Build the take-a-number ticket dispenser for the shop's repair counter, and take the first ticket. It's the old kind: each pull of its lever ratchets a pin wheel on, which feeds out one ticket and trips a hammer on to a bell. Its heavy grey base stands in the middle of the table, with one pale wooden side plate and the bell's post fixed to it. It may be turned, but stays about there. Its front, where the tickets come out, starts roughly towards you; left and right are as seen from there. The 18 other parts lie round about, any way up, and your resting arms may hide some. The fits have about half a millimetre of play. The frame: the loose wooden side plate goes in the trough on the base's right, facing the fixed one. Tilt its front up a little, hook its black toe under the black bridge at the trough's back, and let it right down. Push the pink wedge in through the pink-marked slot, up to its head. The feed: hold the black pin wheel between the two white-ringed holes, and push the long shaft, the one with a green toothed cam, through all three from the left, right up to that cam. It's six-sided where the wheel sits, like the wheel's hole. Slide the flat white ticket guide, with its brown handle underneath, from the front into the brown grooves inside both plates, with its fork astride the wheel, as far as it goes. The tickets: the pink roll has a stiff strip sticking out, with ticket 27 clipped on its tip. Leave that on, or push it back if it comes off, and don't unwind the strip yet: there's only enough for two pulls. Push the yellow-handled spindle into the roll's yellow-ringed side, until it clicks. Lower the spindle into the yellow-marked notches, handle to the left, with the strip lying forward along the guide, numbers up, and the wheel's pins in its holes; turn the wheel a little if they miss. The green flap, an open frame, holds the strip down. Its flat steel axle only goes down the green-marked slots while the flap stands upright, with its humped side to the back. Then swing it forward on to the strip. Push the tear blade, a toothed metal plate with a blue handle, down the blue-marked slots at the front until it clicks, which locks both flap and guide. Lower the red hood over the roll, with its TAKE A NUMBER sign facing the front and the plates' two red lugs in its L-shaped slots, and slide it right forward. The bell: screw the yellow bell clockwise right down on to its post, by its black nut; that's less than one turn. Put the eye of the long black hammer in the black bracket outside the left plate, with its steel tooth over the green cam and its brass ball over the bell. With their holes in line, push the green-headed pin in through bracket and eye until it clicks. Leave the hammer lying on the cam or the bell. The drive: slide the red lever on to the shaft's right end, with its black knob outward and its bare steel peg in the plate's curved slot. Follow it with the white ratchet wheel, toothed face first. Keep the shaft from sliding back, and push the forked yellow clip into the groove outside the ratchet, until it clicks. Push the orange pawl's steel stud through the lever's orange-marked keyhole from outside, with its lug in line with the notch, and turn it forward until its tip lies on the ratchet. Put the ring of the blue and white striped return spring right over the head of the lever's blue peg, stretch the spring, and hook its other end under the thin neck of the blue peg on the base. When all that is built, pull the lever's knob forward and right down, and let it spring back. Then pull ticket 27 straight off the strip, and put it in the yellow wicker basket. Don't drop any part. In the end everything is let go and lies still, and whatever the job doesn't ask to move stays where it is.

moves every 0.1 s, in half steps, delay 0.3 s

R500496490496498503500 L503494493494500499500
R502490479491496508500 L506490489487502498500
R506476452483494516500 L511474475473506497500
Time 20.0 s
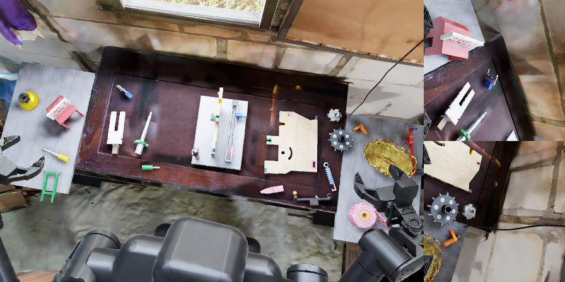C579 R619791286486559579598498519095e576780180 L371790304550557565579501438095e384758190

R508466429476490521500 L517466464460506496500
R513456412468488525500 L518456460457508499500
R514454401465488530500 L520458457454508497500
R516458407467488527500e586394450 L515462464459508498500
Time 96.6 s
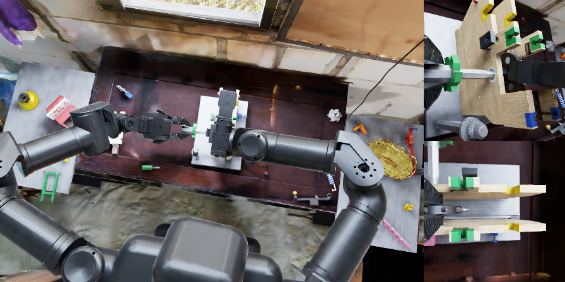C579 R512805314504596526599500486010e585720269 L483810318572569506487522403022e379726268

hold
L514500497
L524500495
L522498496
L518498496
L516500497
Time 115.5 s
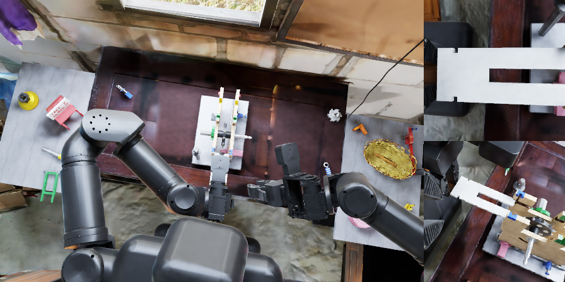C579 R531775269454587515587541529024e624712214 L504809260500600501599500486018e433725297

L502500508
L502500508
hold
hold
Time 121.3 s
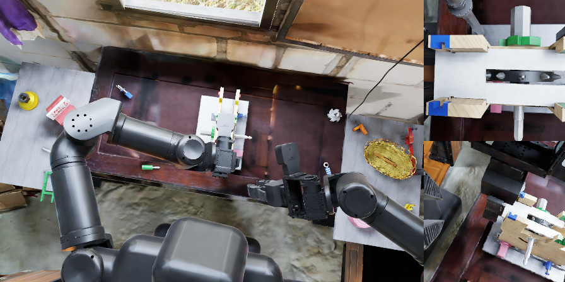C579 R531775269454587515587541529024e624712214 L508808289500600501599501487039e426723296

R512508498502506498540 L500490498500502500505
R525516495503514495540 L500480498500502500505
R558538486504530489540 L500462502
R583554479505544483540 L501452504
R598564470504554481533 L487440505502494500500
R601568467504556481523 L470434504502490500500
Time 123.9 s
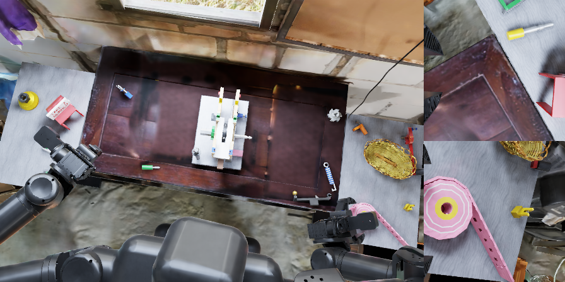C579 R625832248568572514520501402095e622735208 L404805294493598518563491577043e362721216

L417560505502478502500
L432556506502482500500
L449546502500486500500
L460538504500490502500
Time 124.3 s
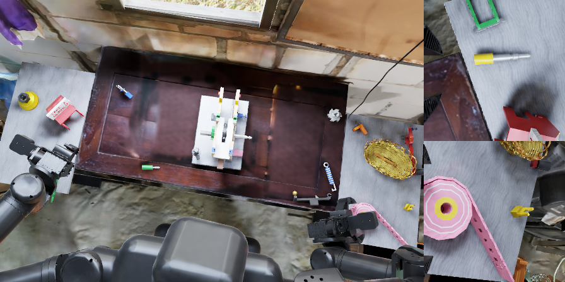C579 R625832248568572514520501402095e621736208 L384818297489597520547488587043e362721212

L476524505
L484516503500496500500
L493506504
L496502503
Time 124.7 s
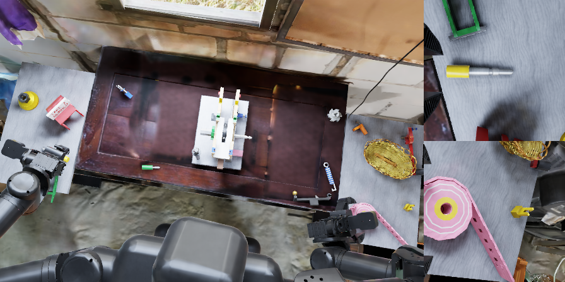C579 R625832248568572514520501402095e621736208 L375827297488597519540487591043e362722215

hold
hold
L499498504
L499498504
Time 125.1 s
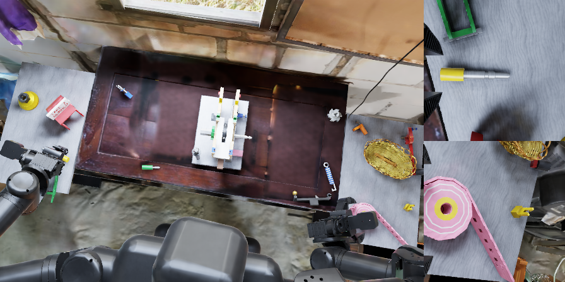C579 R625832248568572514520501402095e621736208 L374828297487597519539487591043e362722216

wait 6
R511508502
R521516504
R528520507498500498500
R530522506
R526522509
R522522506
R517518505
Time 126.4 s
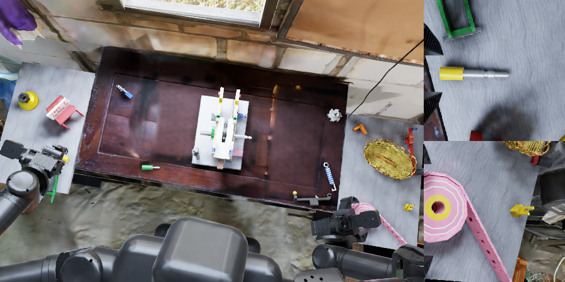C579 R630835249569572513519500402095e621736208 L374828298487597519539487591043e362722216

R515514503
R509510504
R505506503
R500504502
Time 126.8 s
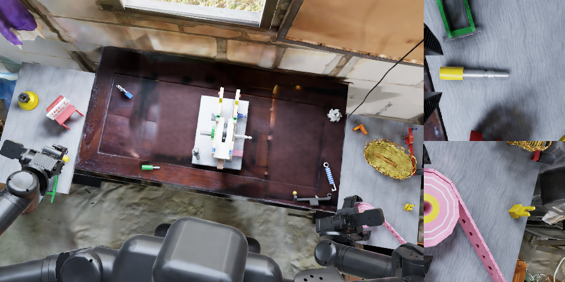C579 R634840250569571513519500402095e621737209 L374828298487597519539487591043e362722216

hold
Re500504490
Re500502490
hold
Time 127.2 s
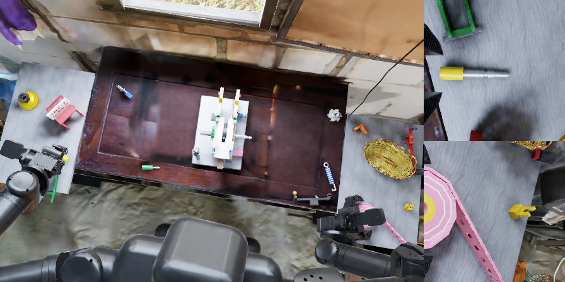C579 R635841250569571513519500402095e621737209 L374828298487597519539487591043e362722216

hold
hold
hold
R502498500500500500460
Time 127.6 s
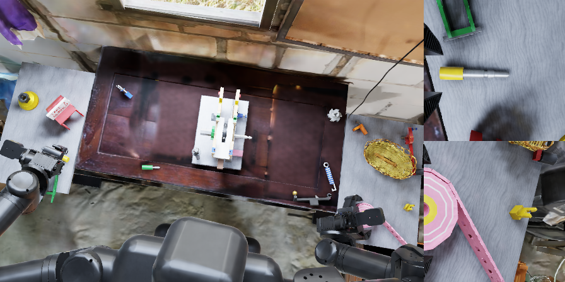C579 R634841250569572513519500402095e621738208 L374828298487597519539487591043e362722216

R502498500500500500460
R500500502500500500460
R498500500500500500460
R498500500500500500460
R498500502500500500460
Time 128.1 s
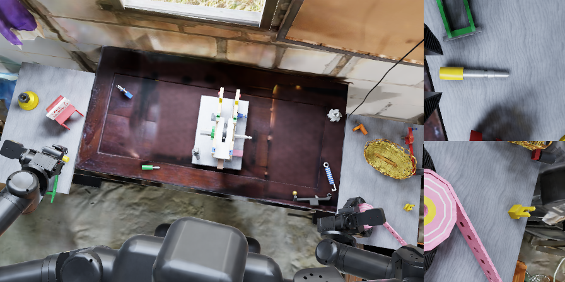C579 R635841250569571513519500402081e621737208 L374828298487597519539487591043e362722216

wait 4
L499512504496500501500
L496526509492502502500
L496536509490502502500
L493540507491502504500
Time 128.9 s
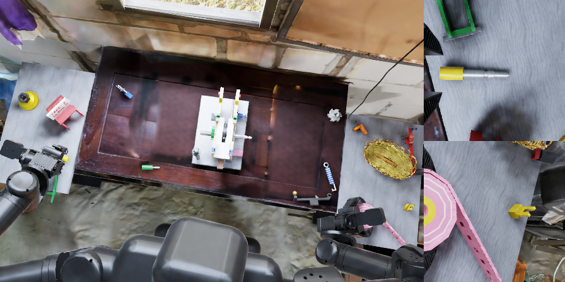C579 R635841250569571513519499402081e621737208 L373829298487597518538488592043e362722218

L493536506
L495534503
L493530497
L495526495
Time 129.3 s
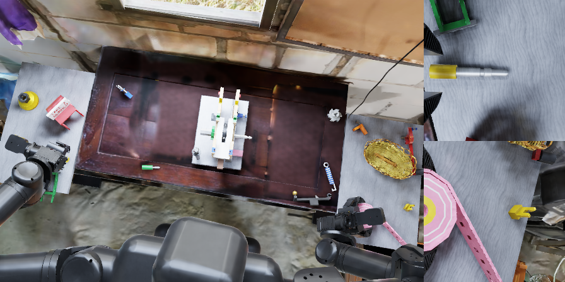C579 R635841250569571513519499402081e621737208 L373836301486598514540493591043e362722227

L497518495
L499512494
L499506494
L499504494
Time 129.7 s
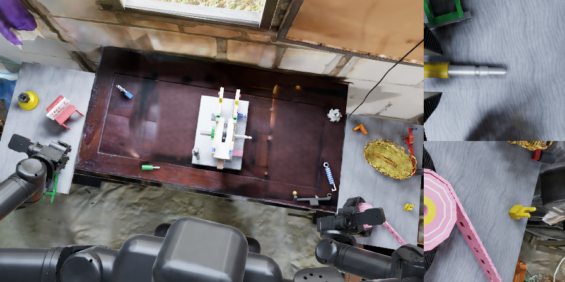C579 R635841250569571513519499402081e621737208 L372840301486598514540493591043e363722231

L499504496
L499504496
L499502494
L499502494
L499502494
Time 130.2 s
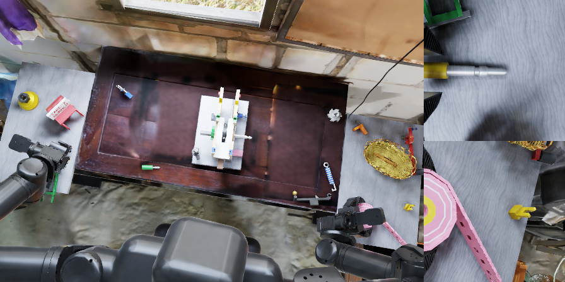C579 R635841250569571513519499402081e621737208 L372841301486598513540493591043e363722232

L501502494
L501502494
L499502494
L499502494
L499502494
L499502494
L499502494500500500460
L499502494500500500460
L499502496500500498467
L500502498500500498483
L500502498500498500483
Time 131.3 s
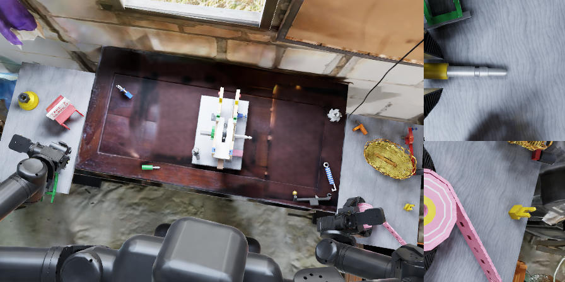C579 R635841250569571513519499402081e621737208 L372841301486598513540493591027e363722232

L500502498500498500483
L502502498
L504502497
L504502497
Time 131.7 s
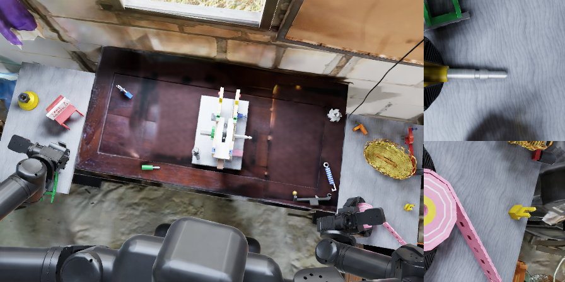C579 R635841250569571513519499402081e621737208 L371841301486598514539493592019e363722232

L504502497
L504502497
L504502497
L504502497
L504502497
L504502497
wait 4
R500490500 L504490497
R500480500 L504480497
R502458498 L496456503
R502444498 L495438507
R480436510505490495490 L525430503503504495490
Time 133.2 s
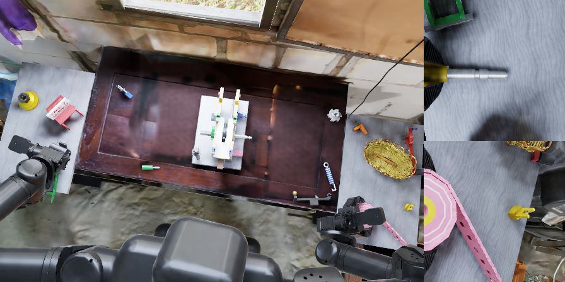C579 R635839250569571513519500402081e621736207 L372840300486598513540494592019e362722229

R456434523508478488490 L555428497504508489490
R423440532511464482490 L588432490505512483490
R406440542513454475490 L605434485504512479490
R393448544511450475490 L618436480503514477490
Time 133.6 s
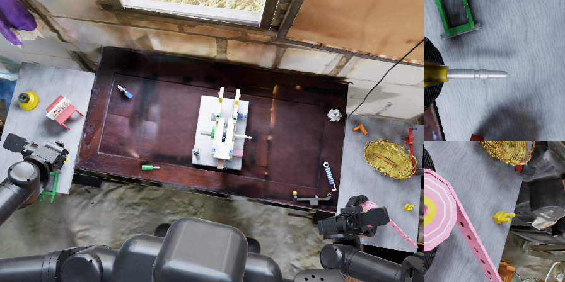C579 R630826253571567521527502404081e623732203 L378827298491599513542492590019e362722220

R398444541513454473490 L616436480503516477490
R392432549518450468490e472546406 L616436478503516477490
R373414559523440461490e474542422 L614436479505514476490
R367404560524434456490e479530437 L614436479505514476490
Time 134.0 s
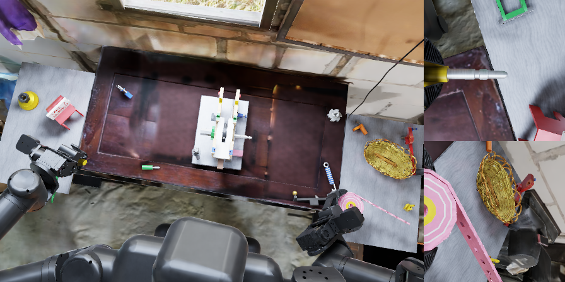C579 R615817261569556546553504415081e621736199 L398817294506599514548485586019e362722213

R374410554522438459490e486518460 L614438479503516477490
R391430545516450470490 L614438479503516477490e502524502
R397438548515454474490 L614438479504516479490e502528510
R396436550517452474490 L616436478503514477490
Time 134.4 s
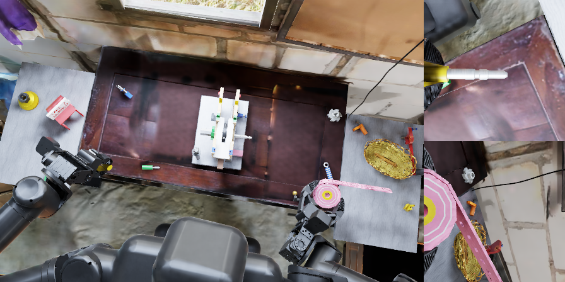C579 R588800274552530580585496447081e618742189 L425803288527595514554473580019e363724210

R396438550517450474490 L618436478503516477490
R396438550515450474490e500498502 L616438478505516476490
R398436550515452472490e501500504 L616440478505516476490
R407436546517456474490 L616440476503516477490e507544566
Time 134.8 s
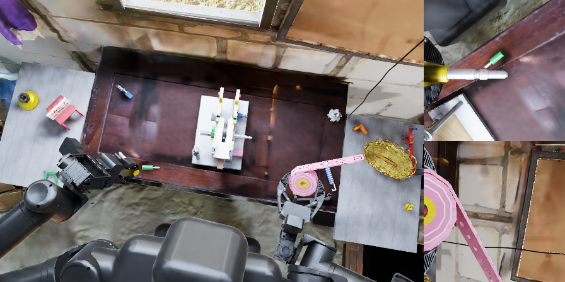C579 R569789282528514595595485474081e618742189 L446792283542590512556464574019e363727213

R411438545518458478490 L616438476504516479490e522586569
R424446538514464481490 L626432476505518474490e538604584
R433452534513470483490 L640424473507520472490e551602610
R449460529509476486490 L651418469506522470490e572606630
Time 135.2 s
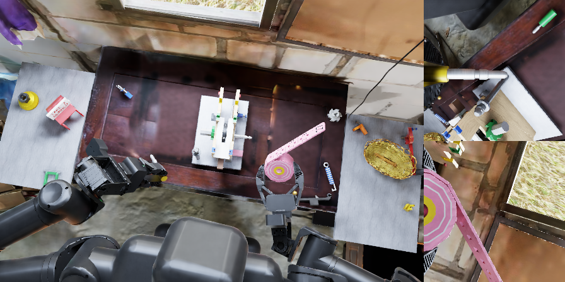C579 R548778291494502600594467506081e618742191 L468782278557582508557454568019e364731224

R460466525508480490490 L660412465508524468490e604624640
R473474516507488494490 L669408459508526468490e640632643
R484484511505494495490 L672408454508528468490e665622636
R493492506 L654416454506526470490e660588612
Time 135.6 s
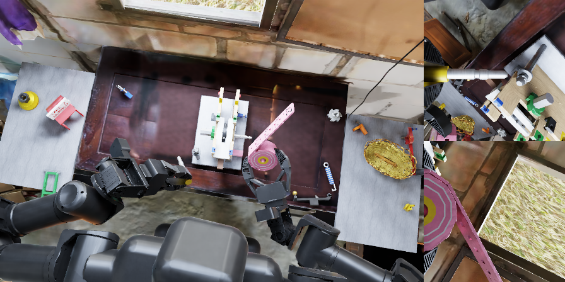C579 R533770298471497596586455525081e619743195 L491770275570571504553444563019e376750240

R498492502 L621434465503520477490
R500494502 L592454479502512481490
R500496502 L580460484503510485490
R502496502 L556482503502508489490
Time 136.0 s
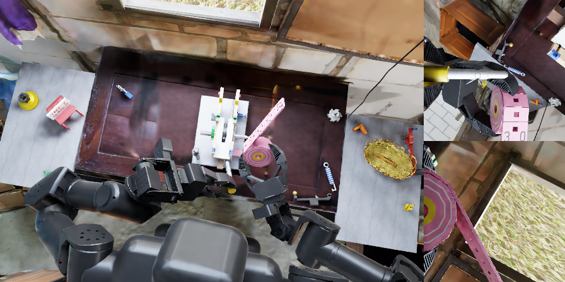C579 R531768299468496595584453526081e618743196 L517756267582556495550432554019e398767258

R502496502 L535500521501504494490e528516496
R502496502 L514512530e511516485
R502496502 L506512519
R502496502 L500508512
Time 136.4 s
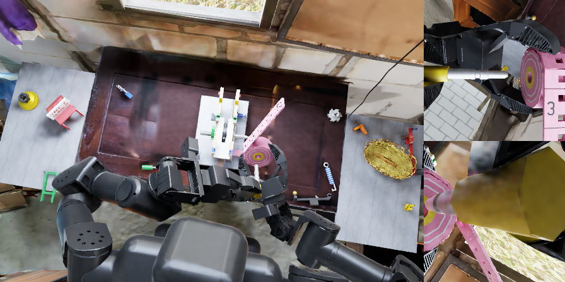C579 R531768299468496595584453526081e618743196 L532750265587548490547426549019e412771265

L500504508
L499502506
L499502506
L499502504
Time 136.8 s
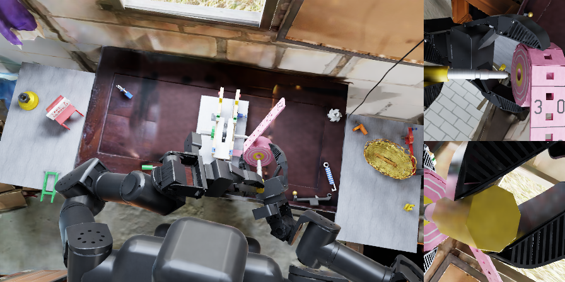C579 R531768299468496595584453526081e619743196 L533751268587548489546426549019e413773263

L499502504
L499502504
L499500504
L499500504
L499500504
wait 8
L499504506500502500490
L498508511498504500490
L500506510
L501502506
L502506508e505512485
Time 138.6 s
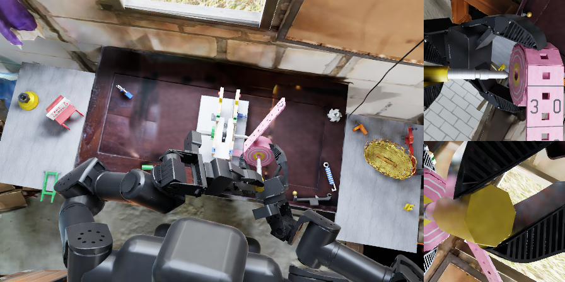C579 R532767299468496595584453526081e619743196 L533752269587548488547426549019e413773263

L503510514e505514483
L502510512
L502506510
L502506508
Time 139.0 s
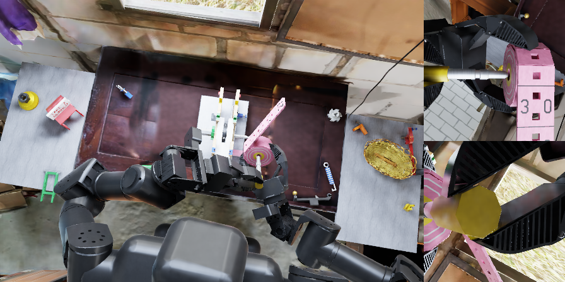C579 R532767299468496595584453526081e619743196 L533754271587548488547427549019e413773262

L502506510
L501504506
L501504506e504508489
L501506506e504508489
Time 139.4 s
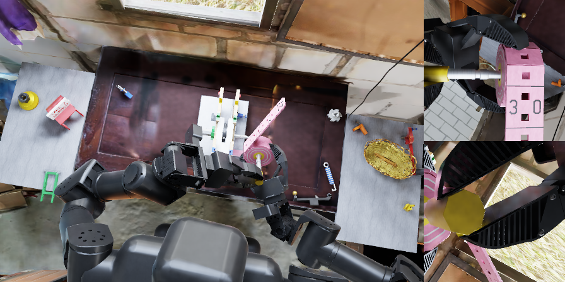C579 R532767299468496595584453526081e619743196 L533755273587548488547427549019e413774261

L501506506
hold
hold
hold
